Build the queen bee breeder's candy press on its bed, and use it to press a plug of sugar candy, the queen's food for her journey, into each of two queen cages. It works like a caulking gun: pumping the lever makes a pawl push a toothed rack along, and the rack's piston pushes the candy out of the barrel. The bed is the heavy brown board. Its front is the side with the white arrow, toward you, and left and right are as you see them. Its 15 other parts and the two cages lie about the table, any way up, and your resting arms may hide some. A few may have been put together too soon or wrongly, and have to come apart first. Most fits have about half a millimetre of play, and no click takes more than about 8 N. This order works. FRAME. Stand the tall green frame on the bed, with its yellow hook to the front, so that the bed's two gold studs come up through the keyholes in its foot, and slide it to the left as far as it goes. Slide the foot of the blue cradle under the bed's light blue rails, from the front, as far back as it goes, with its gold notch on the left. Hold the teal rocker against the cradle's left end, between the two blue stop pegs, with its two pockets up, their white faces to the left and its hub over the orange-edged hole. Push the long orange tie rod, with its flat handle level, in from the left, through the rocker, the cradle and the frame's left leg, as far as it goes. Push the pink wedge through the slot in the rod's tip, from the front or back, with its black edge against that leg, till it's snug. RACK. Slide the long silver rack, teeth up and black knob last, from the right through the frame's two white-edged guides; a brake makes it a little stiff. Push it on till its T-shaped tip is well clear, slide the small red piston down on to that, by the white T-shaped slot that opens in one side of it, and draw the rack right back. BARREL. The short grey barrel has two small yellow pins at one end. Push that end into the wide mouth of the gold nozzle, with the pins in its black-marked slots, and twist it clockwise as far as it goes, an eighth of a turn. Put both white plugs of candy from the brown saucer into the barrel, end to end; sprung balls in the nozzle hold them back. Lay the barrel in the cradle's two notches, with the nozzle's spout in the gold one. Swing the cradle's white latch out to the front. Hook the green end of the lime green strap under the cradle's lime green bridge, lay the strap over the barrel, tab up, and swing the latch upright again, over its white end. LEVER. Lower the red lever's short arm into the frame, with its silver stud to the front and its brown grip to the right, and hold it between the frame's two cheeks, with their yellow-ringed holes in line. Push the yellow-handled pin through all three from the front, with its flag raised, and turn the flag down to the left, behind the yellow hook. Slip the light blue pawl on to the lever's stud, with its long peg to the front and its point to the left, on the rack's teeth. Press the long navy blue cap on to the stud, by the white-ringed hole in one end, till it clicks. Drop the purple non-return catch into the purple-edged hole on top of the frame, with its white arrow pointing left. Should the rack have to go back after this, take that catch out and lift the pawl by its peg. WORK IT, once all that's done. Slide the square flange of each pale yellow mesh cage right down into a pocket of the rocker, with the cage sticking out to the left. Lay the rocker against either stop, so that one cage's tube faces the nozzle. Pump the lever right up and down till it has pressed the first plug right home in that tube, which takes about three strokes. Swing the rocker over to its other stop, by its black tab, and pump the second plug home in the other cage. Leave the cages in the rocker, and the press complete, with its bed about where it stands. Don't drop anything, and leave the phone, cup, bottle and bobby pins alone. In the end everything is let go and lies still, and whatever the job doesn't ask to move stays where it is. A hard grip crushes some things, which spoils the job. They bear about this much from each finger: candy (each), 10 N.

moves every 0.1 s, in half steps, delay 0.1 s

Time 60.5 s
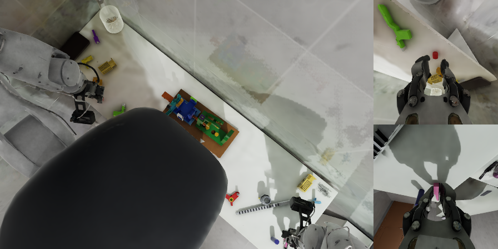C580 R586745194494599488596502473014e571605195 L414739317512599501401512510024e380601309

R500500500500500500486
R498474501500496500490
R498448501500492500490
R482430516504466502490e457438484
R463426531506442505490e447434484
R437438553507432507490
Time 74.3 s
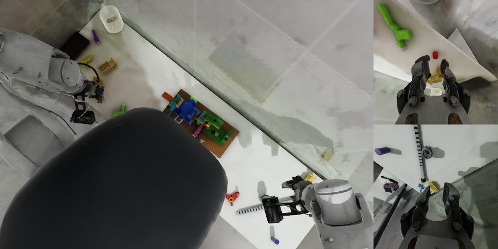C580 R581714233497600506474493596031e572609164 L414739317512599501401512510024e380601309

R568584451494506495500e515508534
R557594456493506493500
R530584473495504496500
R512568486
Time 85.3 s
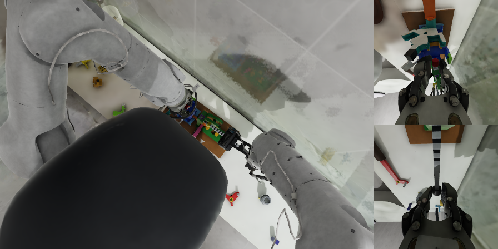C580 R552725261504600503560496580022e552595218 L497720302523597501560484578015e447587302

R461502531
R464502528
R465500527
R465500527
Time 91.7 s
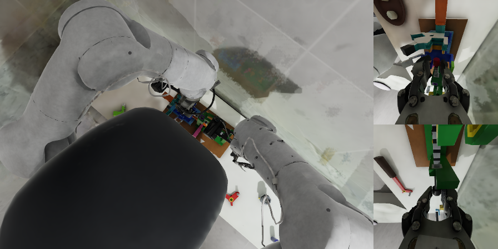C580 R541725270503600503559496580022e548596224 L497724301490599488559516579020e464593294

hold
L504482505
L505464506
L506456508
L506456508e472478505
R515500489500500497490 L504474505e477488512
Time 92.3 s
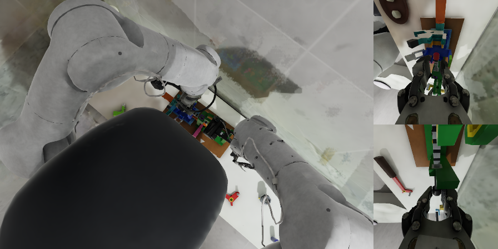C580 R541725270503600503559496580022e548596224 L498718302490599488558516580020e462590293

R528500480 L503490500
R539500472500502497490
R542500470499502496490
R539500472
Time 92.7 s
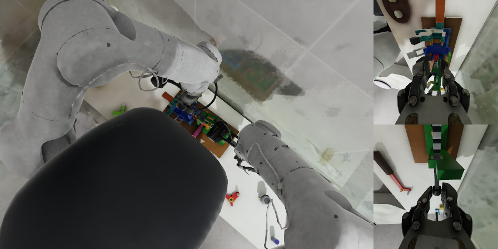C580 R545725267503600505559494580022e549596222 L498716303490599488558516580020e459589294

R536500474500502497490
R529500479
R524500482
R516500488
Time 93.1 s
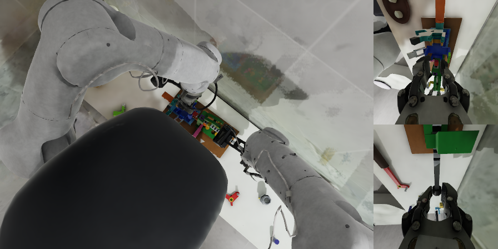C580 R549725264504600506559493580022e551595219 L498715303490599488558516580020e459589294

R513500491
R511500492
R511500492
R511500492
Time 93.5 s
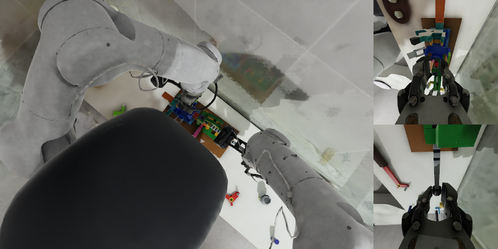C580 R550725263504600506560493580022e552595218 L498715303490599488558516580020e459589294

R508500494
R506500495
R503500498
hold
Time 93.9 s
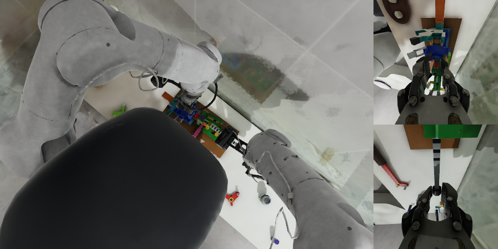C580 R550725262505600505560493580022e552595218 L498715303490599488559516580020e459589294

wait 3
R500500500500500500514
R500500500500500500508
R500500500500500500506
R496500505
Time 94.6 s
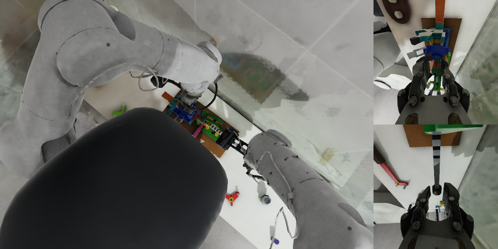C580 R551725262505600505560493580030e552595218 L498715303490599488559516580020e459589294

R496500505
R495500504
R494480499 L481502526506494501500
R495458496 L462504550510488503500
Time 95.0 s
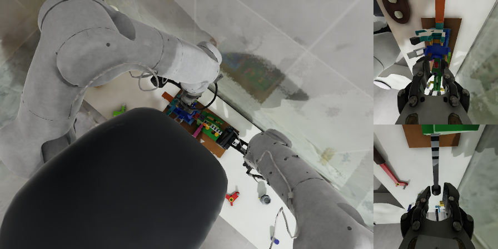C580 R551724262505600505560493580030e552594217 L498715304490599489558515580020e459589295

R505440486510490500500 L435510574512480506500
R512432472517480500500 L421512586515476507500
R535464428514476505500 L410516587516474508508
R554496400511472509500e560510354 L404518582514474509508
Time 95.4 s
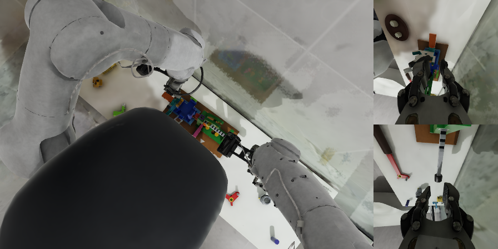C580 R553714258503599512550488586030e552588203 L485717319488599497546508588021e455588298

R558524382505476514506e570536358 L395522570511472512512
R552536387501480519506 L391526561509472513509
R545550398495478521500 L385528548509472516513
R542558408492478523500 L379528538509472516509e478516535
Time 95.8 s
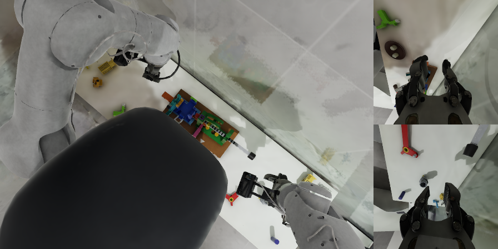C580 R564719236491598515531489594035e563593180 L465721334480598503528503596035e451590303

R524554438489482523500e545558480 L375530521506472518509e478518535
R510548466488486521500e539552509 L374532509503472518506
R501526492494490512500 L373534495501472519500
R500510497 L373532485501472519500
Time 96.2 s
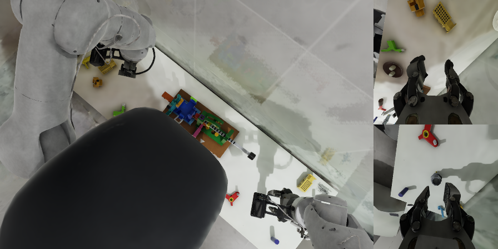C580 R568728225475597506519499598035e571603175 L440727339468595503509500600045e448593309

L381530472500474520500
L389528466498474518500
L414522466498480514500
L436514472497486512500
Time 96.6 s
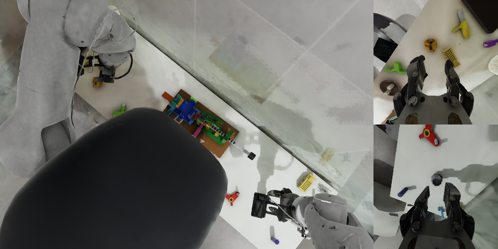C580 R568729225474596505518500598035e571604176 L418733335456590497491499600046e446598314

L468508483497494507500
L487504492
L496502495
L498502497
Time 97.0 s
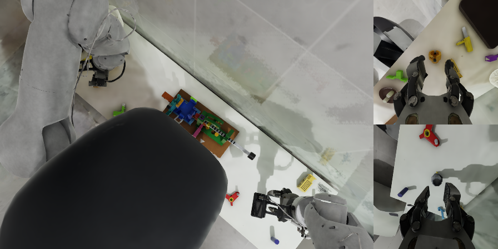C580 R568729225474596505518500598035e571604177 L412734332453588494487499599046e446601316

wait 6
R496514501 L493512497
R491526501500502500500 L486522498
R491530501 L483526497
R492528503 L486526498
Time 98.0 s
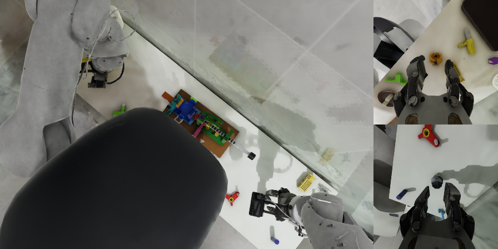C580 R567732225474597505519500598035e573605178 L410737331453588494487500599046e446603318

R494522502 L489520498
R496516501 L492516499
R498508501 L497508502
hold
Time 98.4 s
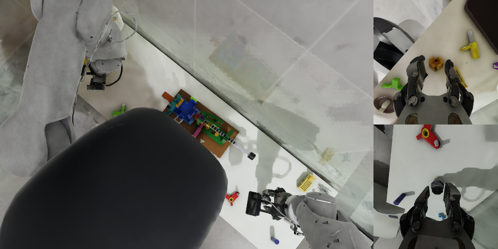C580 R565736225474596504519501598035e574608179 L408741331453588494487500599046e446606320

R502500503502502499465 L501500502500500497460
R502500503502502499465 L500500500500500497460
R501500502500500500474 L498500501500500500466
R500500500500500500474 L501500502500500500466
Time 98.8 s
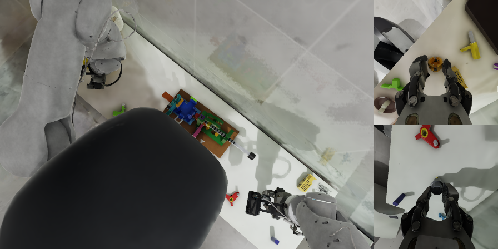C580 R566736225474597505520500598026e574608179 L408741331454588494487500599034e445606320

R500500500500500500474 L501500502500500500466
R500476500502502499490 L502476499
R498454501500506497490 L502450499499496498490
R482430523504522495490 L510418497501480492490
